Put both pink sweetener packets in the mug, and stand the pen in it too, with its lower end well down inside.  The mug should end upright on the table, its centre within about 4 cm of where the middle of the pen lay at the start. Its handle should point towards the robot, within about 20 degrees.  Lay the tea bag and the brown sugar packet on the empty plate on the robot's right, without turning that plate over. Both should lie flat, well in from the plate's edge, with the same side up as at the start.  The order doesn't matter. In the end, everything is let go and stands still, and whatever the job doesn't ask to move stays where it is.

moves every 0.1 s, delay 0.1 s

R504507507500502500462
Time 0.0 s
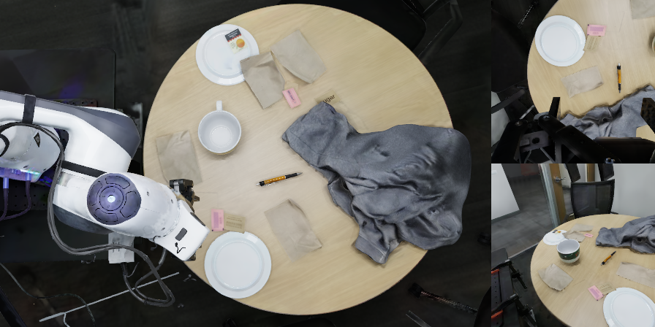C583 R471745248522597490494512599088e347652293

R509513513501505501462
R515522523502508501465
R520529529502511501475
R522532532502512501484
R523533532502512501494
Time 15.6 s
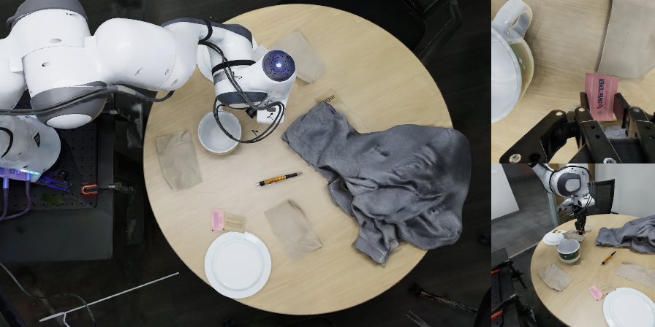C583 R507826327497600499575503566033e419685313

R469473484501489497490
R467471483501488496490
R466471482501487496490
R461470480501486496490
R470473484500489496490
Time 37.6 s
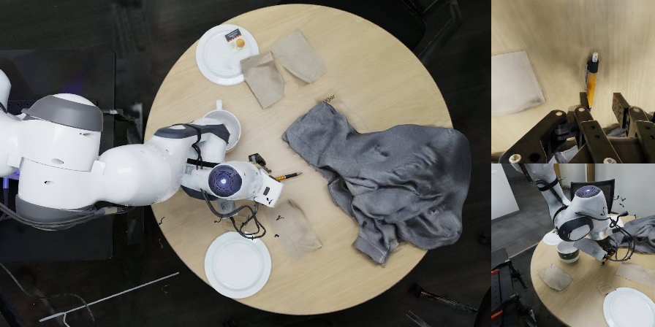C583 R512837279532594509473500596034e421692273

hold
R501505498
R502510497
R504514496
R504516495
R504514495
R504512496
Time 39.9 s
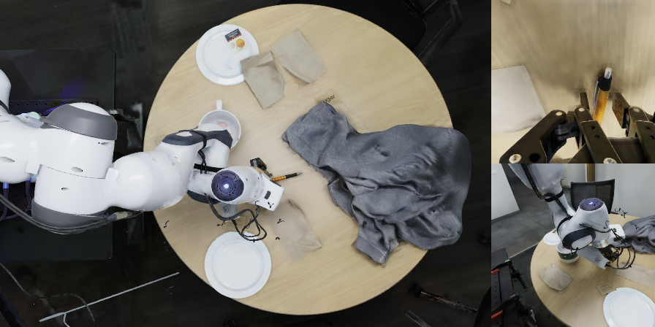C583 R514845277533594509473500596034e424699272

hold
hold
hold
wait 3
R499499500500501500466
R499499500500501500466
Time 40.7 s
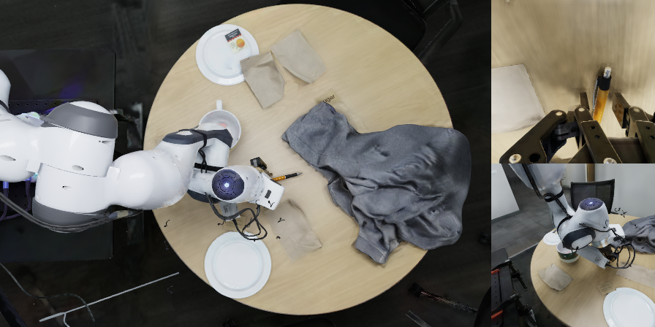C583 R514845277532594509473500596030e424699272

R499499500500501500469
R499499500500501500479
R499500500500500500485
R499500501500500500485
R499500501500500500485
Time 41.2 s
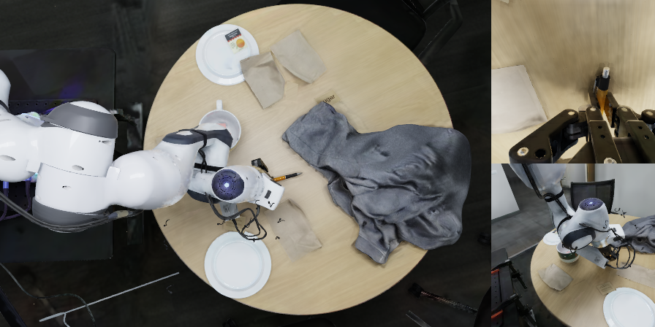C583 R514845277533594509474500597014e424698273

R499500501
R499500500
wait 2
R499488500
R499477500
R492461505498500506490
R483447511497500513490
R468443520495500521490
R458441527493500525490
R448443532492500528490
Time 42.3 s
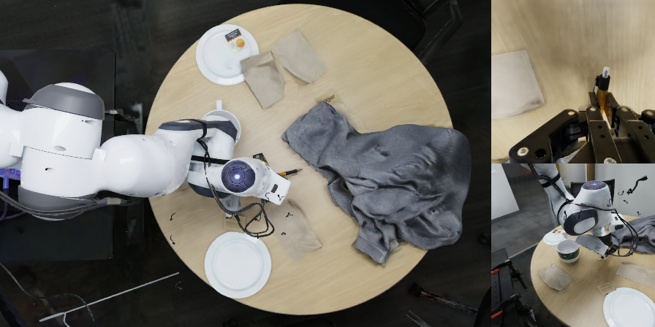C583 R511832281519598505474500596014e420688281

R442445533492501528490
R440448531492501528490
R440449528491500528490
R441451526491499528490
R444451525490499528490
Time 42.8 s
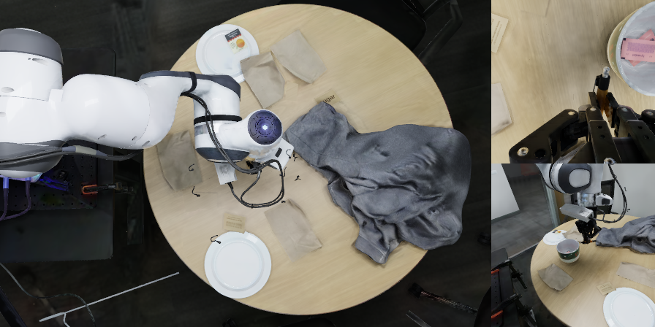C583 R491814297483599497475498597014e411674295

R449452525490499528490
R452452524490499527490
R458469522491499525490
R463484520492499524490
R476510512494499517490
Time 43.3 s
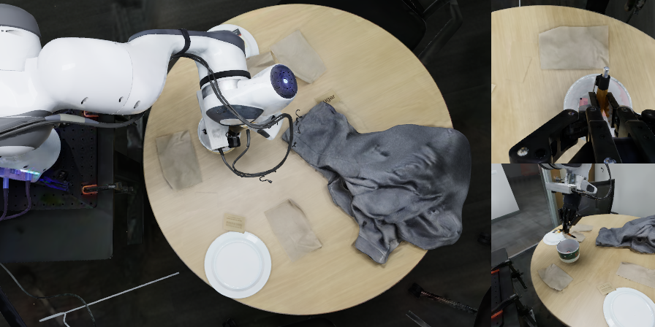C583 R472800308452587488475499597014e409672301

R488530506496499510490
R496540500498499506490
R500538497499499504490
R504527497
R507521496
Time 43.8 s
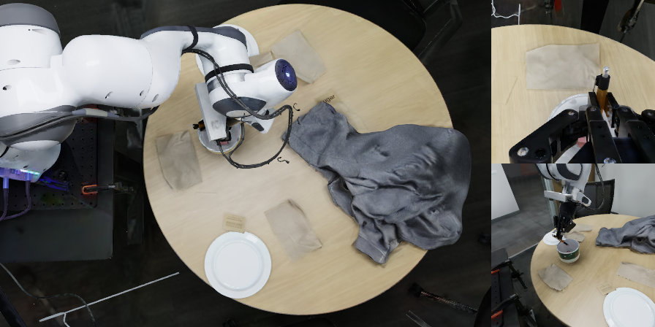C583 R467811311444582486475499597014e414677304

R507516496
R507515495
R506514495
R506514495
R506513495
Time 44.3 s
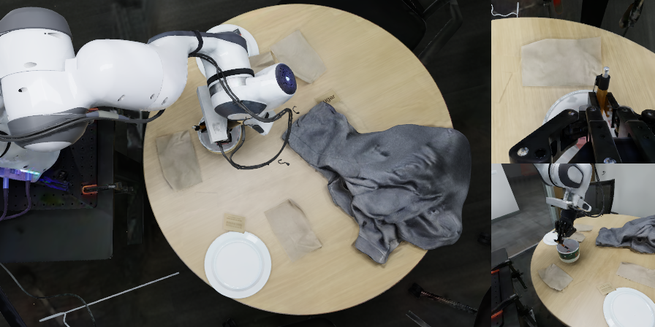C583 R467816311444582486475499597014e417680304

R506512495
R506512495
R506510495
R506508495
R506505496
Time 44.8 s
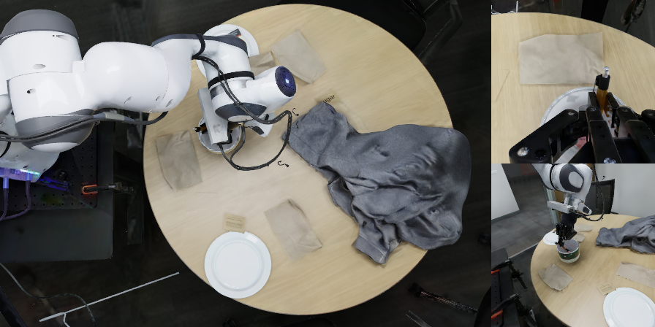C583 R467820311444582486475499597014e419682304

R505503496
R505502496
R505502496
R504502497
R502501498
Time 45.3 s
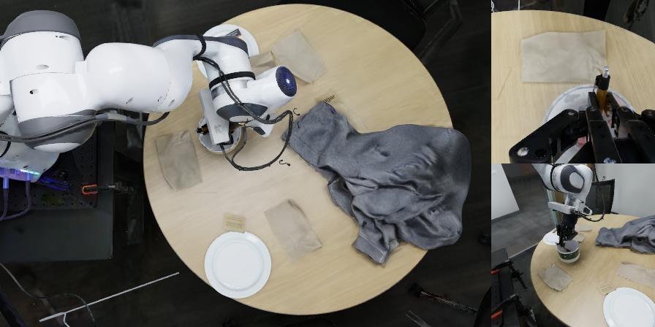C583 R469820310445582485474500596014e419683304

hold
hold
R499498500
R498498501
R498498501
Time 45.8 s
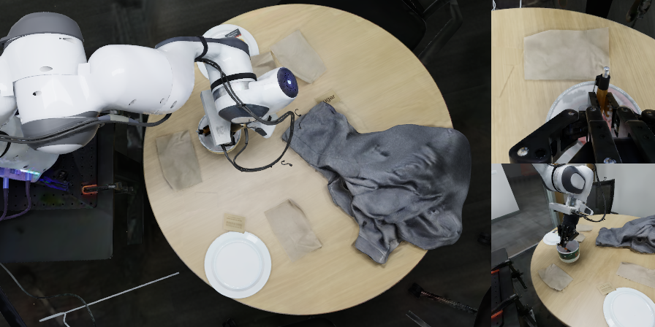C583 R469821310445582485474500596014e420684303

R498498501
hold
hold
hold
hold
R500499500500500500516
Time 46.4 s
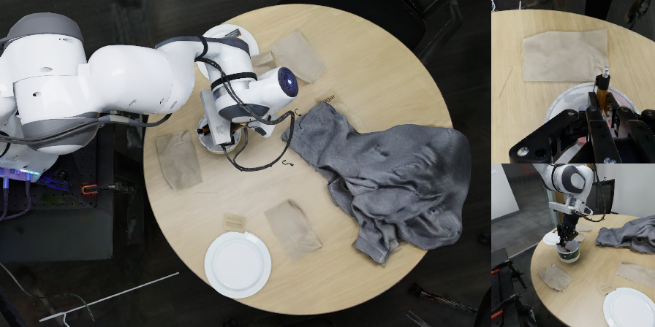C583 R469821310444582485474500596014e420684303

R500499500500500500516
R500499500500500500516
R500499500500500500507
R504491501
R508482502
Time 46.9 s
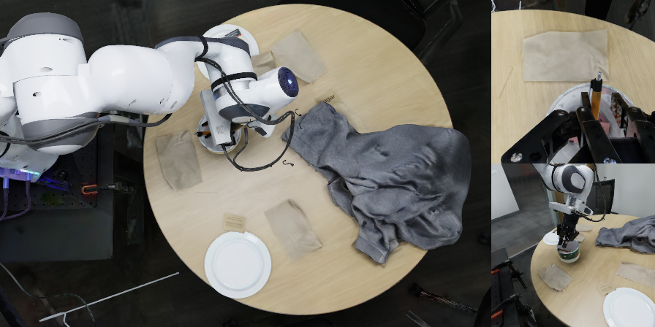C583 R469820310444582485474500596029e419683303

R514472500501500496500
R518464497502500493500
R515470493504500486500
R510479490506499482500
R505490487508498478500
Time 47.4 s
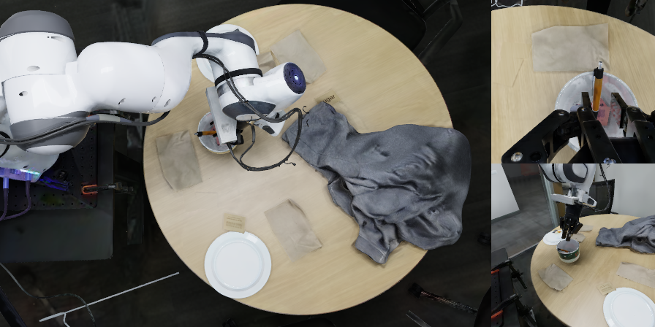C583 R477811309453587487475501597029e415679302

R499496484508497476500
R497498483508497475500
R497498483508497475500
R496497484508497475506
R496497486508497475506
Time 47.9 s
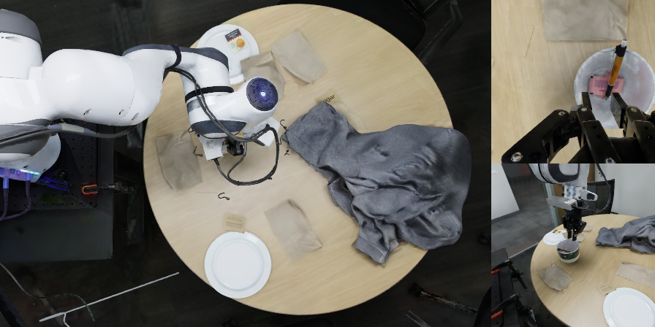C583 R482812302481598493473501596031e406670298

R493497491507497482500
R492499494505498488500
R493500497503498493500
R496502498503499495500
R498503498503499495500
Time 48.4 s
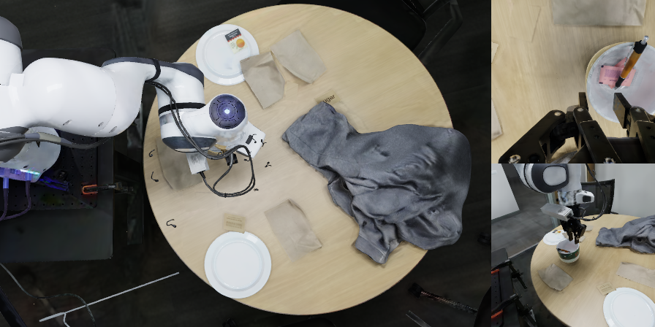C583 R481814299495600497472501596036e401666296

R499505496503499495500
R499507495502499496500
R499506497502499497500
R499505498502499497500
R499503499502498497500
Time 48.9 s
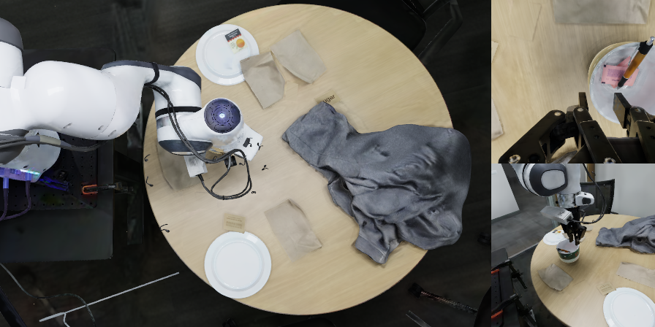C583 R481815298498600498472501596036e401666295

R499503499502498497500
R499502499502499498500
R499502499
R499502499
hold
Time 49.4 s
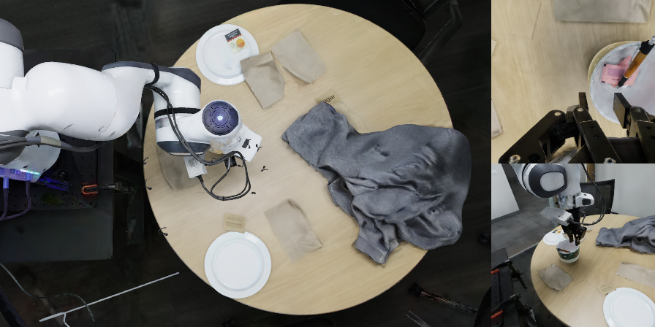C583 R481815298499600500472500596036e402666295

hold
hold
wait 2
R500507498
R499515497
R499523496
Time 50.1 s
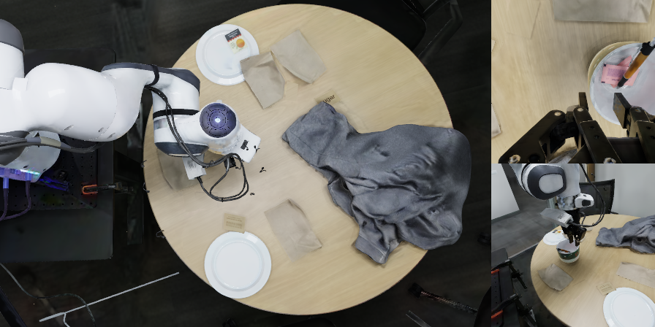C583 R481816298500600500471500596036e403667295

R499528496
R500528497
R501523497
R503519498
R504514499
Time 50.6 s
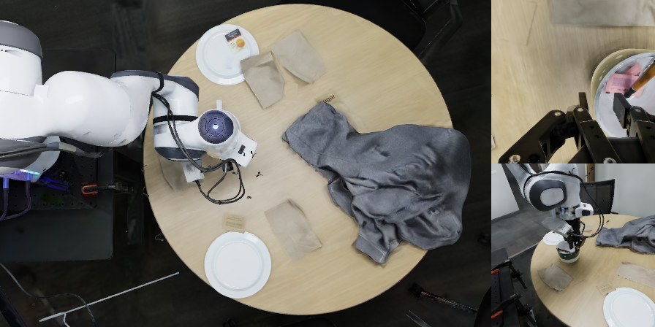C583 R479825297500600501472499596036e407671294

R505512499
R506512499
R507512499
R507513499
R507511499
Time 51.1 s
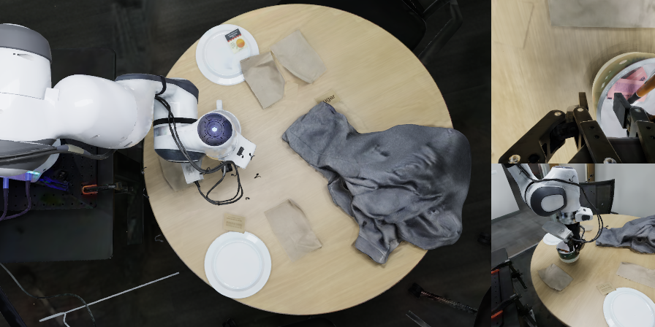C583 R479829297500600501473499596036e409673294

R507508499
R507505499
R507503499
R506502500
R505502500
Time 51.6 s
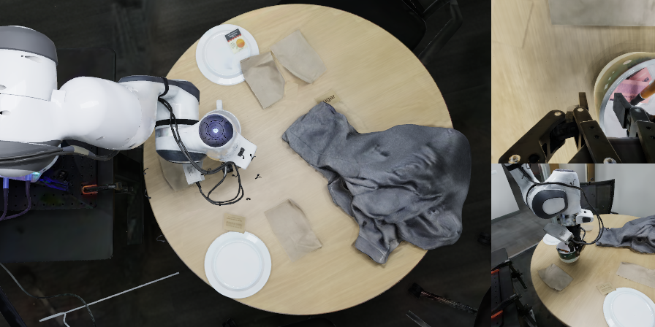C583 R480830297500600501472499596036e411674294

R503502500
R501502500
hold
hold
hold
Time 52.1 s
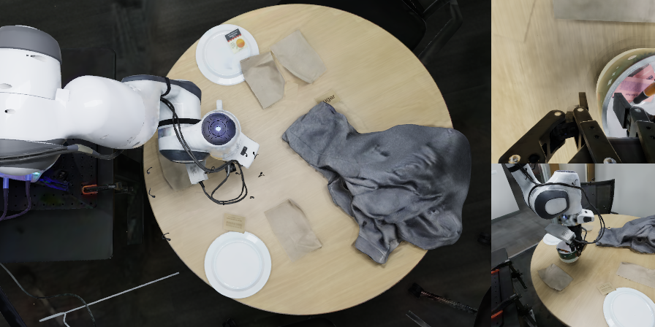C583 R481831297500600500471500596036e412675294

R498499500
R499499500
R499499500
hold
hold
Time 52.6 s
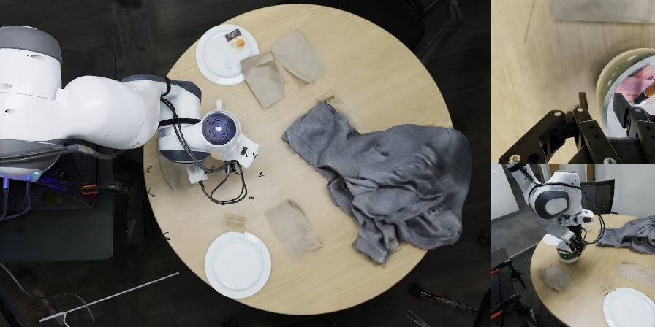C583 R481831297500600500471500596036e412675294

hold
hold
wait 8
R499499500500500500464
R499499500500500500464
R499499500500500500468
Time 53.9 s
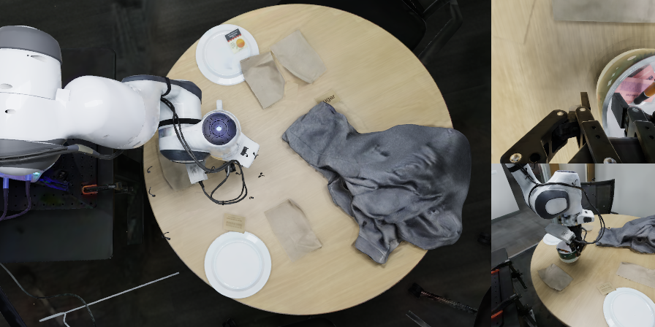C583 R481831297500600500471500596022e412675294

R499499500500500500477
R499499500500500500487
R498499500500500500492
R498500499500500500493
R498500499500500500493
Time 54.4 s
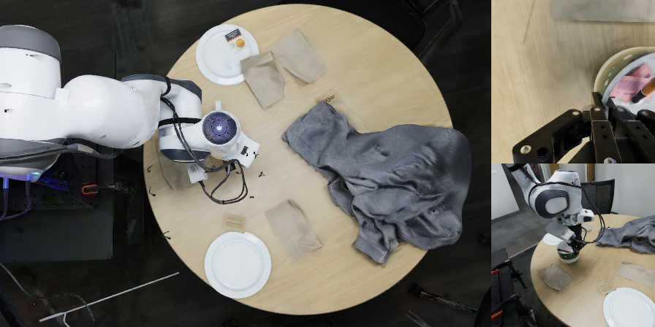C583 R481831297500600500471500596007e411674294

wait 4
R498491499500498500493
R498481499
R501472499500489500493
R505465498500482500493
R516468497501476499493
R524474496502473499493
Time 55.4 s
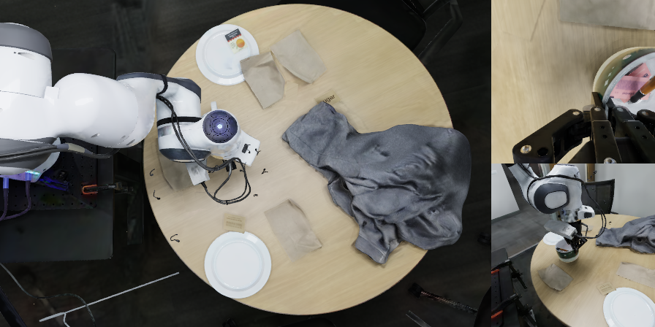C583 R481825296498600499460500591007e409672294

R534483494502471499493
R542490493502470500493
R548495493502470500493
R552500494502471500493
R554503495502471500493
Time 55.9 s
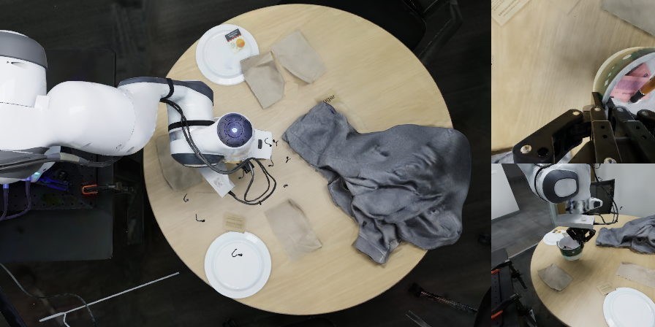C583 R490820292498600498430500572007e409673290

R555505495503471500493
R555505495503470500493
R556505495503470500493
R555504495503471500493
R555504495503471500493
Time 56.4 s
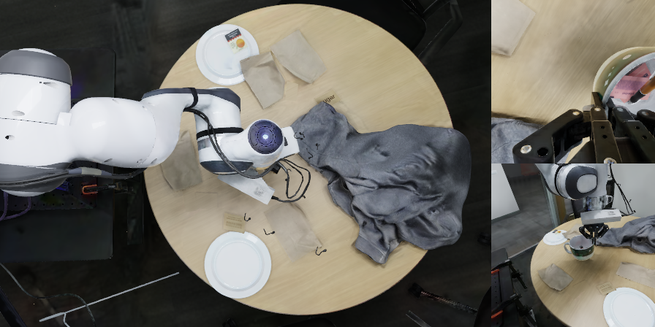C583 R505820288497600498409498542007e416680286

R555504496504471500493
R555504496504471500493
R555505495504471500493
R555505495504471500493
R553506496504471500493
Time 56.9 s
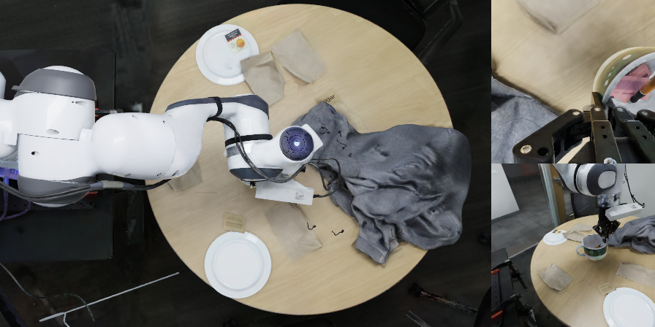C583 R519820283496600497400496508007e422690283

R550507497504472500493
R538507500504481500493
R531513502504487499493
R524517503504492499493
R521518504503494499493
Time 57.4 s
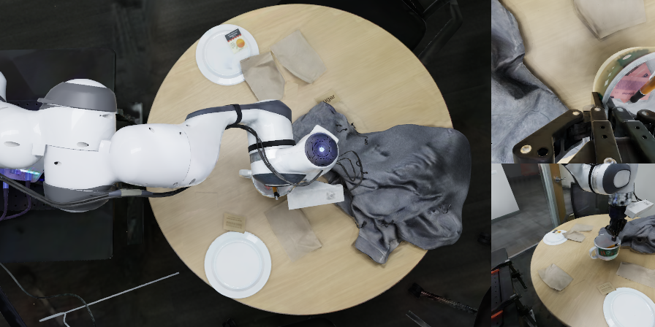C583 R529823281496600497401495485007e427699281

R517517505503496500493
R515514506503497499493
R514512507503498499493
R513509507503498499493
R513509507502498499493
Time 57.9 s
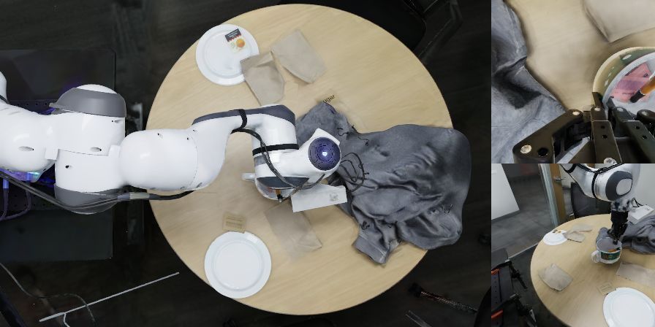C583 R530828280495600497402495483007e429704280

R512510507502498499493
R512510507502498499493
R512507507502498499493
R512505506502498498493
R512503506502498498493
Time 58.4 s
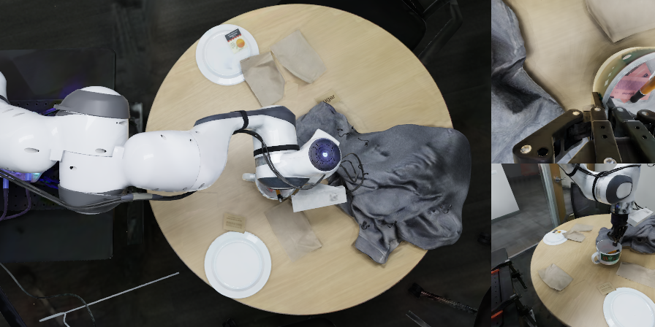C583 R530831281495600498402494483007e430706280

R511502506502498498493
R511501506502498498493
R511501506502498498493
R510502506502498498493
R508502505
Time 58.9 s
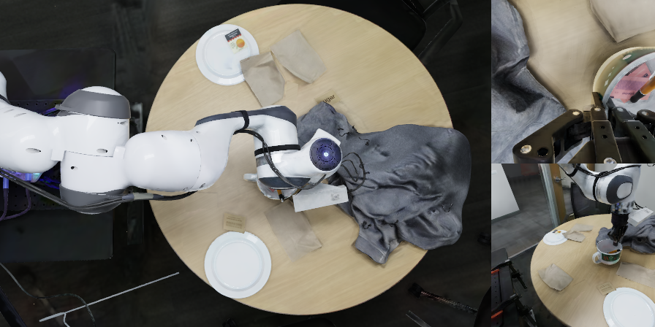C583 R532830281496600498402496481007e430707280

R505502504
R503501502
hold
hold
hold
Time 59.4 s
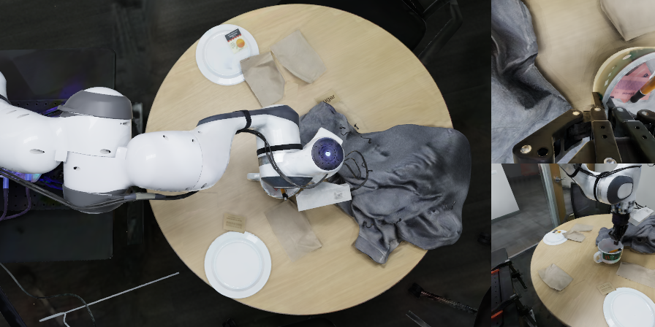C583 R534831282497600499402497480007e431708280

hold
hold
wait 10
R499501500500500500523
R499501500500500500523
R499501500500500501522
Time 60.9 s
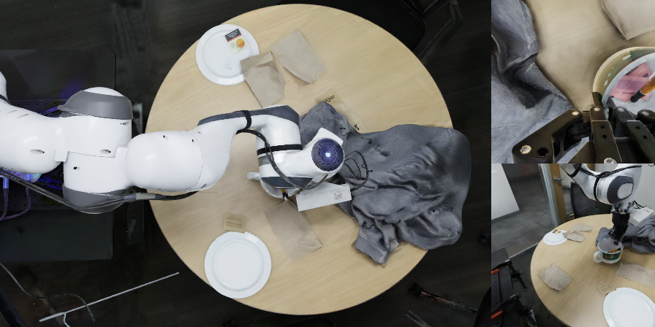C583 R534831282497600500402497481017e431708280

R498501499500500501513
R498491499
R498481499
R498461499499502500500
R497442498499504500500
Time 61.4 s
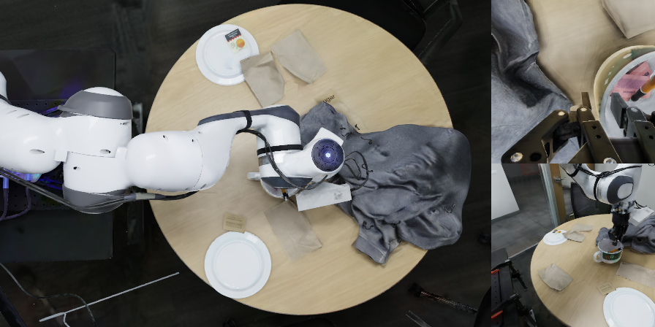C583 R535829282498600500402498481030e430706280

R481445490499507501500
R465456482499509502500
R452470476499510503500
R446484472499511502540
R445490472500512501540
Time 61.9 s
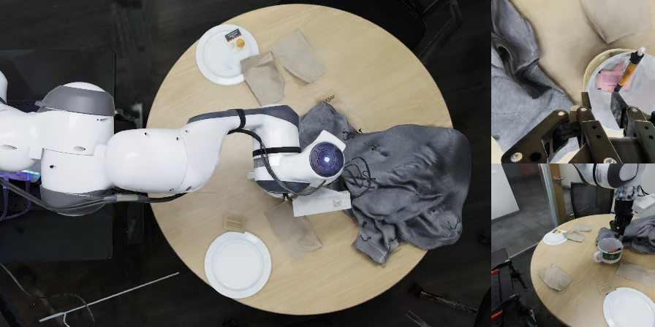C583 R529815276498600500401498489033e424695278

R446493473499512500540
R446494474499511500537
R446493474498511500528
R447493474498511500519
R448494473498511500510
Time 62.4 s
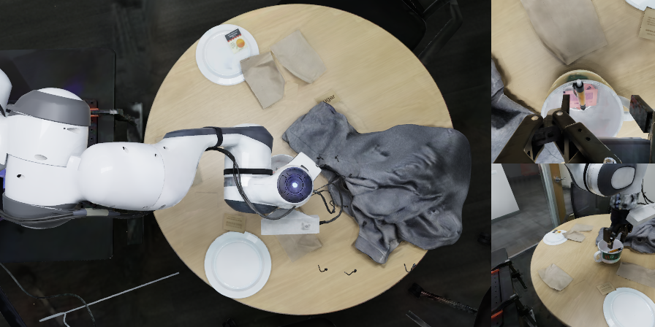C583 R513817266498600501400498501078e416685274

R449496473498511499500
R450497473498511499500
R452504475498511499500
R454510477498511499500
R458514479499511499500
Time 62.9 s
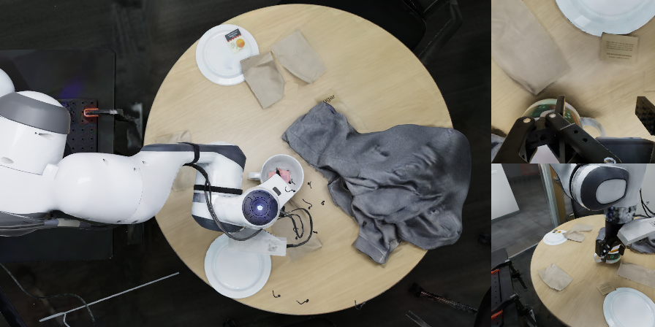C583 R498820255500600501401500513079e410680271

R465522484499508500500
R473525488499505500500
R481526492499503500500
R488525495
R493518496
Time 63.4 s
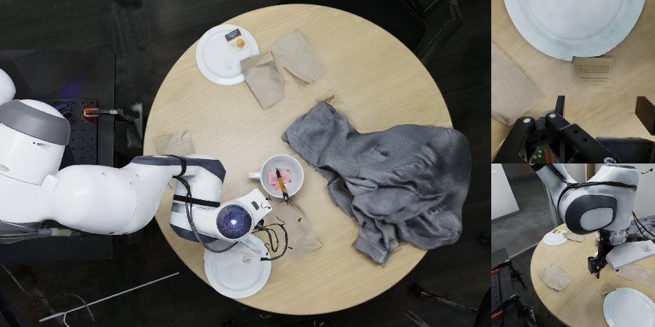C583 R488830250500600502402500519079e409681268

R497516496
R499513497
R500513497
R501512496
R502511496
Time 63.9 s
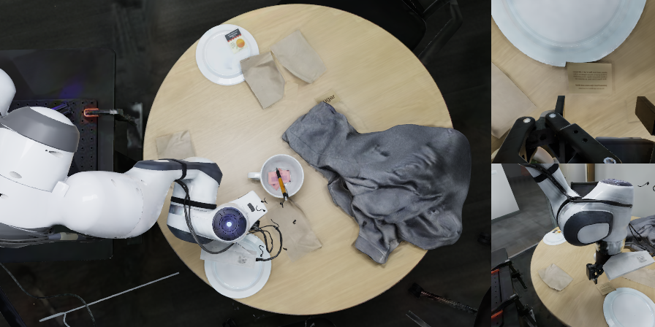C583 R486835250500600503402500519079e411684267

R503511496
R504510496
R504510496497500500500
R505508496497500500500
R505505496497500500500
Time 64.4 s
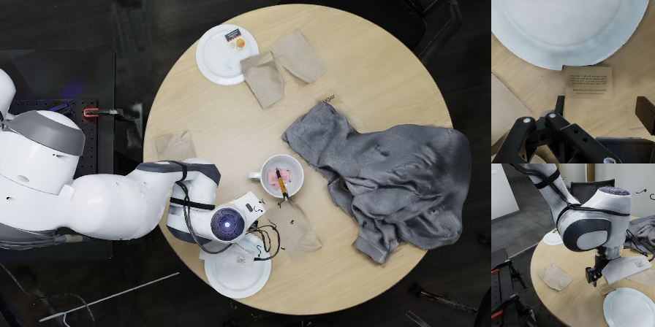C583 R485839250500600503402500519079e412686266

R505503496497500500500
R505501496497500500500
R505500496497500501500
R505500496
R504501497
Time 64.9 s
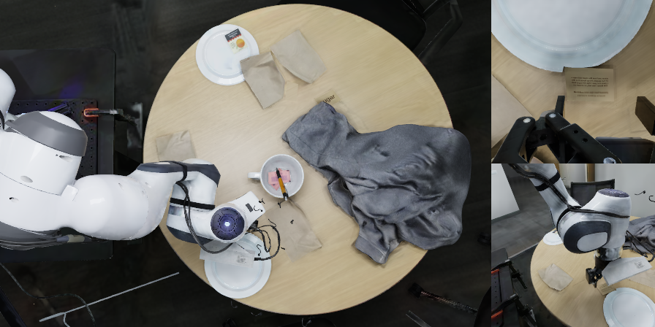C583 R486839250501600501402500519079e413686266

R502501498
hold
hold
R498499499
hold
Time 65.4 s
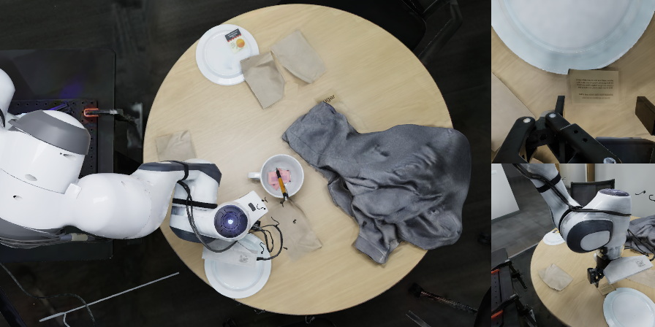C583 R487840249500600500402500519079e414687266

hold
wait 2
R500504500
R501508500
R501513499
R502515498
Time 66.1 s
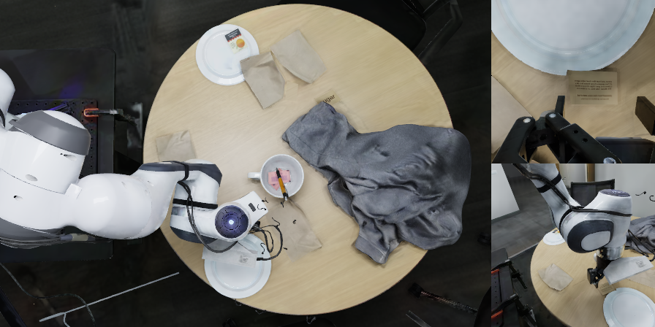C583 R486841249499600500402499519079e414688266

R503514498
R504513499
R504512499
R504510500
R505510500
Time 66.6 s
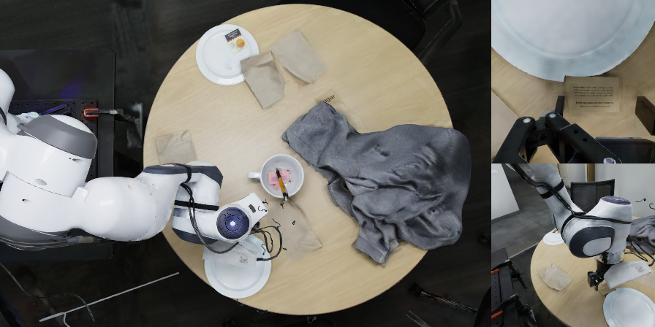C583 R486845249498600500402498519079e416690265

R505510500
R505509500
R505508499500501497500
R505506499500501497500
R505505499
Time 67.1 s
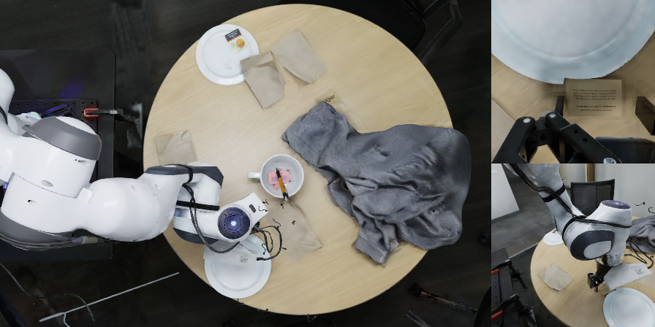C583 R486847249498600500402497519079e417692265

R504504500
R504503500
R504503500
R504502500
R503502500
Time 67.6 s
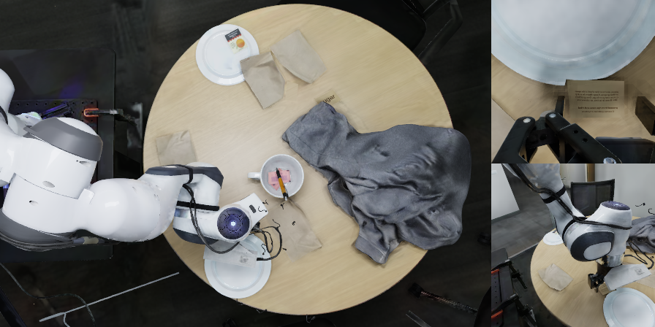C583 R487847249499600500402499520079e417693265

R501502500
hold
hold
hold
hold
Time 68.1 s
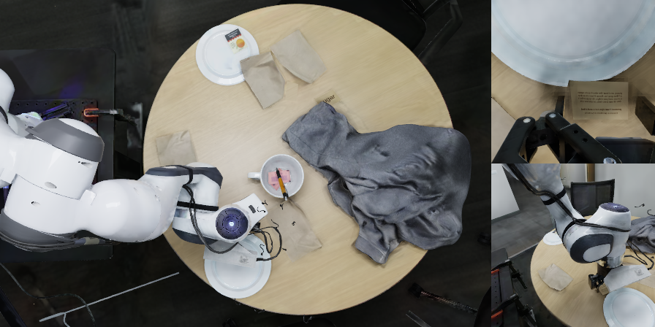C583 R487848249500600500402500520079e417693265

hold
R500499500500500500494
R500499500500500500494
R500499500500500500490
R500499501500500500494
R500499500500500500489
R500499500500500500494
